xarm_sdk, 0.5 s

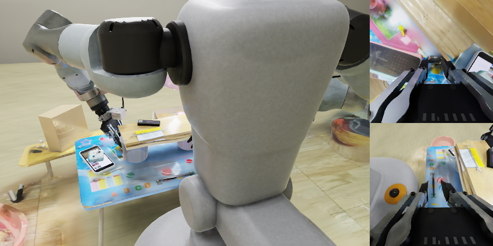R 279 -4 128, 0 76 -65, 100 -1 0, 29. L 515 180 14, -30 -36 -88, -77 64 0, 29. Camera -473 299 663, 81 -30 -49, -35 -94 0
right.set_servo_cartesian([279.1, -4.3, 128.3, -179.7, -49.5, 89.4])
right.set_gripper_position(267)
left.set_servo_cartesian([514.7, 180.2, 14.3, 179.9, -28.2, -129.7])
left.set_gripper_position(270)

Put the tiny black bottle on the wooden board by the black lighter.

right.set_servo_cartesian([279.0, -4.3, 128.1, -179.7, -49.5, 89.5])
right.set_gripper_position(278)
left.set_servo_cartesian([531.1, 188.5, 34.2, 179.8, -28.1, -129.8])
left.set_gripper_position(198)
